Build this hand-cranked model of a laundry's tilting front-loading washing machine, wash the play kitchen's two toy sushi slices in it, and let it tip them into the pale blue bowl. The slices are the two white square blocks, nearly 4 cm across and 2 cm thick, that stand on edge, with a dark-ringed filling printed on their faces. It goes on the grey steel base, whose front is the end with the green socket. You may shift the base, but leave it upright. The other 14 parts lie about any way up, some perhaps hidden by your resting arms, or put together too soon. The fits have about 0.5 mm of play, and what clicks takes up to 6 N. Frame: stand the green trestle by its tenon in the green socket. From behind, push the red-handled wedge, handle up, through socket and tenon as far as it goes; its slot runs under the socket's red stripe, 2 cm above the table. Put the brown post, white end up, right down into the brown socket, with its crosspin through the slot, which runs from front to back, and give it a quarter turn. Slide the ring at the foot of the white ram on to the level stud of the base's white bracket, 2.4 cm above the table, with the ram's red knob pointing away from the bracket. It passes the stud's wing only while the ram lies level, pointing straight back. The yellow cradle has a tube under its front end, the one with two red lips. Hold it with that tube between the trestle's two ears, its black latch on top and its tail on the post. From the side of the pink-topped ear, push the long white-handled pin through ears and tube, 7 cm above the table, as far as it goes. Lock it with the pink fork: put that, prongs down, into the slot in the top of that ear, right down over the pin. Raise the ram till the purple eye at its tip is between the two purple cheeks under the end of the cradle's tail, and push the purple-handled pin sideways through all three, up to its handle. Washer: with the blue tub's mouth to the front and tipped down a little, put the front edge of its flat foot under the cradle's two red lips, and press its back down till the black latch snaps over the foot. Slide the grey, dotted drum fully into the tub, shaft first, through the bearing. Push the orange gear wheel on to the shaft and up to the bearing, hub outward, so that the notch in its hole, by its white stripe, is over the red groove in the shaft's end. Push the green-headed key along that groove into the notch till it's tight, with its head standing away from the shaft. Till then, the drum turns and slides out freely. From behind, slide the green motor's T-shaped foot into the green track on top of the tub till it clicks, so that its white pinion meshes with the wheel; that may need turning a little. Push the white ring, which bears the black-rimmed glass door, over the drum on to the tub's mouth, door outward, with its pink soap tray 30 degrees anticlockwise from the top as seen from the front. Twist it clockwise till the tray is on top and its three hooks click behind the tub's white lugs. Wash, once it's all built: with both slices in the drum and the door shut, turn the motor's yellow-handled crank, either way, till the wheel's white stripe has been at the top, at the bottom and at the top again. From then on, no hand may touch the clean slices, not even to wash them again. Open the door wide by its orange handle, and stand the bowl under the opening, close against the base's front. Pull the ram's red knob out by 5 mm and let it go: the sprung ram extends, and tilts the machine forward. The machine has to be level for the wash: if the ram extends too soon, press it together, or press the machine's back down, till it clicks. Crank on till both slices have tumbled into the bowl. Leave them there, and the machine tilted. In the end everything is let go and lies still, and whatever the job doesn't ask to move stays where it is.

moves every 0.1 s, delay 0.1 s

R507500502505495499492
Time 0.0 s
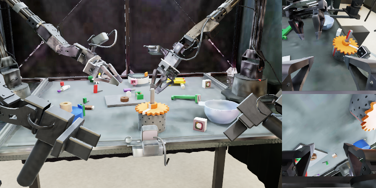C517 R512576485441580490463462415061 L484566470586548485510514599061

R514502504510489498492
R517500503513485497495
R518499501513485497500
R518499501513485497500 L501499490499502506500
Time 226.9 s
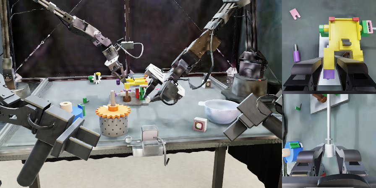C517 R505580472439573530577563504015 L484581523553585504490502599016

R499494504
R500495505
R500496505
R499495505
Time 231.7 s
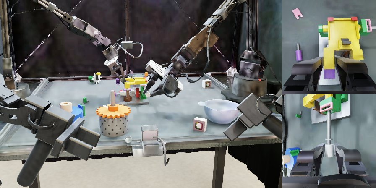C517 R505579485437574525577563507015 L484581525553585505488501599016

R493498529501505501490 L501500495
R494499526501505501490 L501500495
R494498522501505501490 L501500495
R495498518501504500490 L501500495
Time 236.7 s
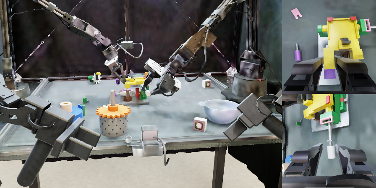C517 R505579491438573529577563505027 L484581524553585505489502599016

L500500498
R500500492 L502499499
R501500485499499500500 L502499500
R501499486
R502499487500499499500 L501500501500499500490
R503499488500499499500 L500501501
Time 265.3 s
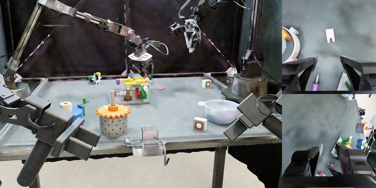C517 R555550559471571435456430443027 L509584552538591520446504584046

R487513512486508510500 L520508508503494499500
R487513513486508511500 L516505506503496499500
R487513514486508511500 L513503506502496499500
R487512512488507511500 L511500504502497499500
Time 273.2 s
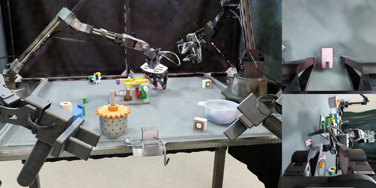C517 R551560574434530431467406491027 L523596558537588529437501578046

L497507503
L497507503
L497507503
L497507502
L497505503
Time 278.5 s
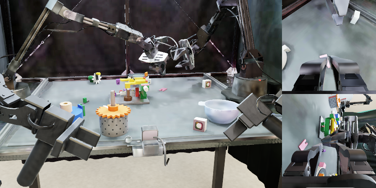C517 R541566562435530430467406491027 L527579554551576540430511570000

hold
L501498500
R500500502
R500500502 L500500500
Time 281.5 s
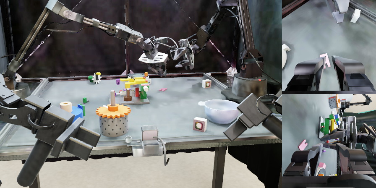C517 R541566563435530430467406491027 L526580553551577539430510570020

R520490521 L500499500500500500512
R521490521501500500500 L500506499496496505500
R520490521 L498512499493492510500
R514494514 L499516498491489513500
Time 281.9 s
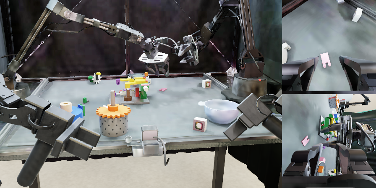C517 R549562572435530431467406490027 L525582554545581539426509566042

R507497506 L499519497490489514500
L500519495490489513500
L500521495490489513500
L502520496493493510500
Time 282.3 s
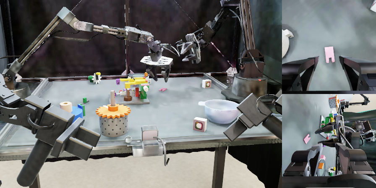C517 R550561573435530431467406490027 L524588554527590534417504555042

L503518499495496506500
L504510500497498502500
L504508502
L504508502
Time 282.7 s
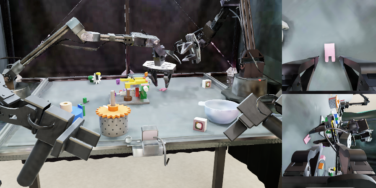C517 R550561573435530431467406490027 L524594553518594530414500551042

L503507503
L504504504
L504504505
L503505505
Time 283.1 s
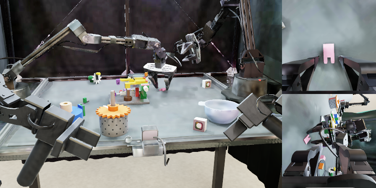C517 R550561573435530430467406490027 L525596553518594530414500551042

L502505504
L503504505
L502507504
L501505504
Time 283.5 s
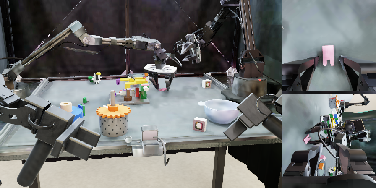C517 R550561573435530430467406490027 L526597554519594530414501551042

L500506504
L499506503
L499506503
L499506502
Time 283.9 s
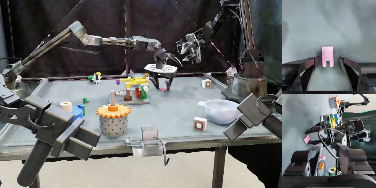C517 R550561573435530430467406490027 L526597554519593530414501551042

L499506503
L499506502
L499506502
L498506502
L498506502
L498506502
L498506502
L498506502
L498506502
L498506502500500501474
L498506502500499501474
L499505501500500501485
L500506499499500501494
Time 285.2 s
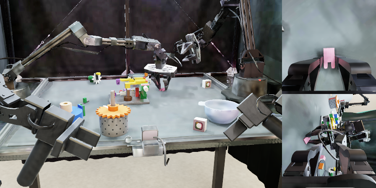C517 R550561573435530430467406490027 L526597555519593531414501550022

L499506498499500501494
L499506499500500501494
L499506498500500502504
L499506498
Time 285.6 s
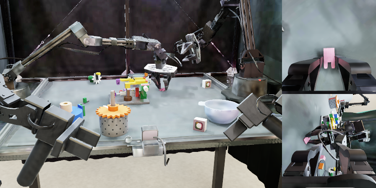C517 R550561573435530430467406490027 L526597555519593531414501550022

L499506498
L499506498
L499506498
L499506498
L499507498
L499506498
L499506498
L499506498
L499506498
L499506498
L499506498
L499506498
L499506498
L500494498500501500500
L501483498
L501474496501503498500
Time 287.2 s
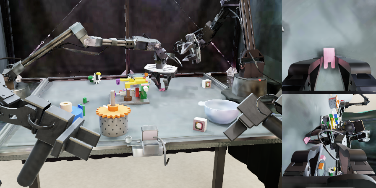C517 R550561573435530430467406490027 L526597555518593530413501550021

L502466494503505494500
L505458493505507490500
L508453492507509487500
L500500500500500500514
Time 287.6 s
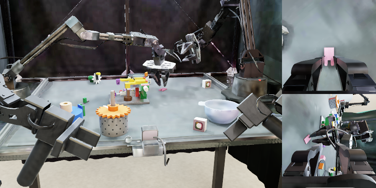C517 R550561573435530430467406490027 L525591555524592532416504553016

L500500500500500500500
L500500499500500500494
L503488500501501497487
L502490500501500498492
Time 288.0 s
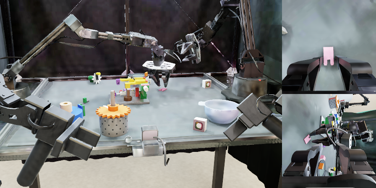C517 R550561573435530430467406490027 L525593554524592531416503554021

L501496500500500499500
L500499500
hold
L500497500
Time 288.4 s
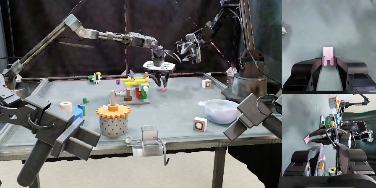C517 R550561573435530430467406490027 L525594554525592531416504555017

L500495501
L500495501
L501494501
L501495500
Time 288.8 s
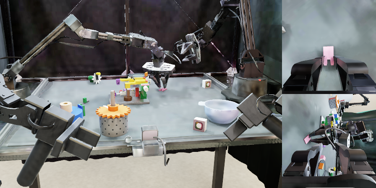C517 R550561573435530430467406490027 L525595554524592531416504555017

L501495500
L501495500
L501494500
L501493500
L501495500
L501494500
L501494500
L501494500
L501494500
L501494500
L502493500
L502493500
L501494500
L502494500
L502494500
L501494500
L502494500
L501495500
L501494500
L501494500
L502493500
L502493500
L501494500
L501494500
L502493500
R500500501500500500517 L502479501501500499512
R500501500500500500517 L502466501501500499512
R500500500500500500509 L499453502497501498507
L494448503493503497500
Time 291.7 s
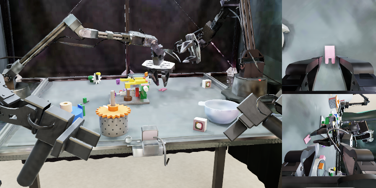C517 R550561573435530430467406490043 L524591554523593530416503554027

L491457506493503498500
R498501499501499493500 L485460509490503497500
R496502497502498486500 L479463506486505497500
R495500496503498489500 L484470505490504497500
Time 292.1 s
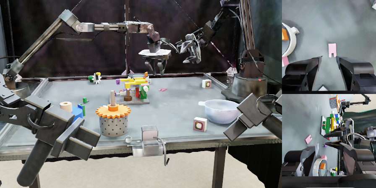C517 R550561573436533430462408491043 L520578555524595518418510556028

R494501495503497487500 L481474503488504497500
R494503495503498484500 L477475499484506497500
R492505494503499481500 L474473496481507496500
R491505494504499480500 L472473499481506495500
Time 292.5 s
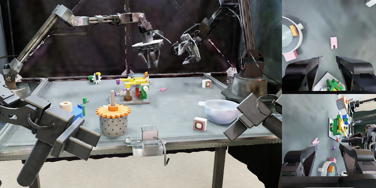C517 R549563572445545429446417489043 L512570556528596501422523558028

R492506494504500480500 L474474496481506493500
R491506494504501480500 L476476492481507492500
R491505494505502480500 L478479487481507491500
R491505494506502480500 L479480485481506490500
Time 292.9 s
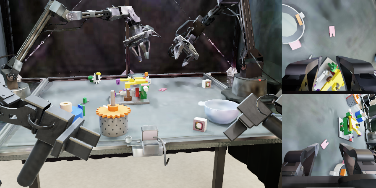C517 R546566569458559431426434488043 L503562555535591478427541555028

R491505495507503481500 L481481482481505489500
R491506495507504481500 L482483480482504488500
R491505496508505482500 L484486478482503488500
R491505495509505482500 L485487478483502487500
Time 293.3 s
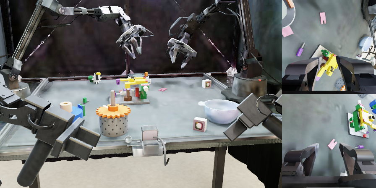C517 R544569567472571436411455489043 L496556549543579457436561547028

R491505495510506483500 L486488478484502487500
R491505495510507483500 L488490479485501487500
R490505495511507484500 L491492482487501489500
R490506495511508484500 L493493485489500491500
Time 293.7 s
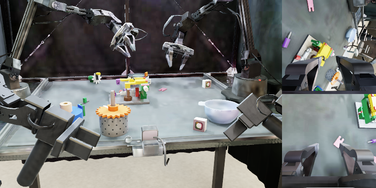C517 R541572565485582444403478494043 L490553543553564444446576536028

R490508495512508485500 L495495487491500492500
R490509495512508485500 L496496489493500493500
R490508495514509487500 L497496490494500494500
R489507495515510488500 L497497491494500494500
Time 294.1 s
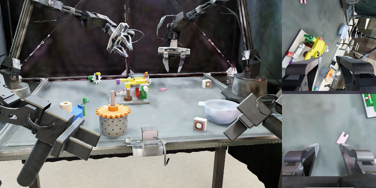C517 R539576562497590456400498504043 L488551539558554439452583528028

R489506495516510489500 L497497492495500495500
R490507494515510489500 L498497494496500495500
R492508493515510490500 L499498496497501496500
R494509492516511491500 L501499498498501497500
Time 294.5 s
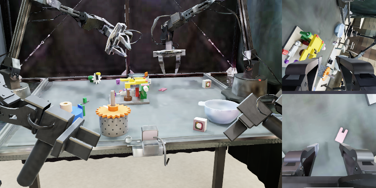C517 R535579560506596471402511518043 L487550537560549437455586524028

R494509492517511493500
R492508492517511494500
R491508493517511496500 L501501498
R490508493518512497500
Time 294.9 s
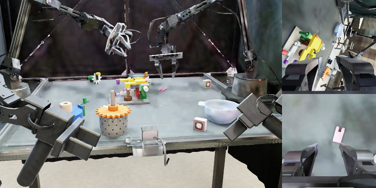C517 R532582557512599488408515536043 L487550537561548437456587524028

R491508494517511498500 L501501498
R492508494514509499500 L501501498
R495508496511506500500
R497507497509505500500 L501502499
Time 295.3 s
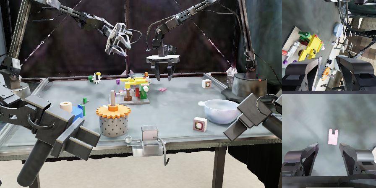C517 R528584555513599504414509551043 L487550536561548437456587524028

R498507498509505500500 L501501498
R499507497508504500500
R498507497507504500500
R499507498506503499500 L501502499
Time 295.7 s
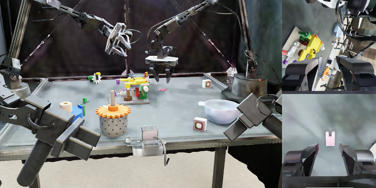C517 R526585554512598513418503557043 L487550536561548437456587524028

R500505499504502499500 L501501498
R500503500
R501502500 L500502500
R502502501 L500502499
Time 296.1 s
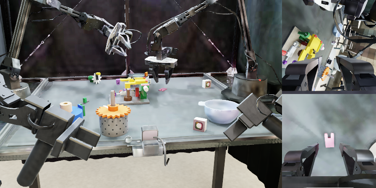C517 R525586553512598515420501559043 L487550536561547436457587523028

R501502501 L501502499
R501502501 L501502499
R501502501
R501502501
R501502501 L501502499
R501502501 L500502500
R501502501 L500503500
R501502500 L500503500
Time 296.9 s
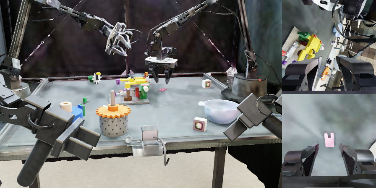C517 R525586554512598516420501560043 L487549536561547436457587524028

L500503499
L500503500
L500503500
L500502500
L500502500
R501507500 L500502500
R502512501
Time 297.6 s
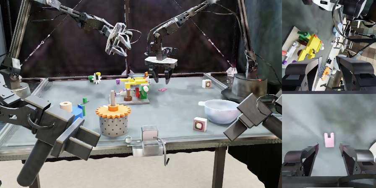C517 R526587554513598517420501559043 L487550536561547436457587523028

R502514502
R502514503
R502509502
R502508503
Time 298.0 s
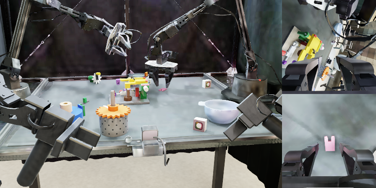C517 R526591554513598517419501559043 L487550536561547436457587523028

R501507503
R502507503
R502506503
R502506503
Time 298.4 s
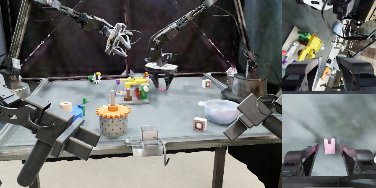C517 R526593554513598517419501559043 L487550536561547436457587523028

R502505504
R502505504
R502504504
R503504504500500500500
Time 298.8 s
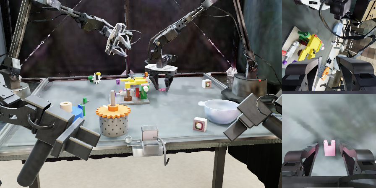C517 R526595554513598517419501558043 L487550536561547436457587523028

R502503505
R502502505
R503501504
R503500504
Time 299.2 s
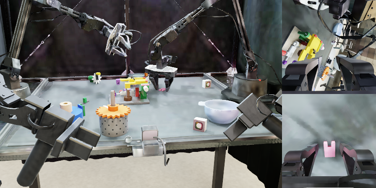C517 R526596554513598517418500558043 L487550536561547436457587523028

R502500504
R502499505
R502500504
R502500504
R502499504
R502500504
R502500504
R502499504
R502500504
R502499504
R502500504
R502500504500501500460
R502500504500501500460
R502499504500501500470
R502500504500501500478
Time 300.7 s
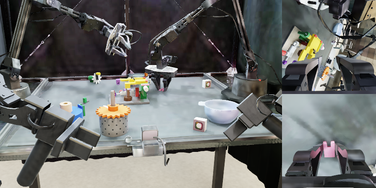C517 R526596554513598517418500558023 L487550536561547436457587523028

R502500504500501500478
R502499504500501500478
R502499504
R502500504
R502500504
R502500504
R502500504
R502500504
R502500504
R502499504
R502500504
R502499504
R502499504
R502500504
R502500504
R502499504
R502500504
R500494505500501501490
R498488506501501502490
R498487506
R498486506
R498487505
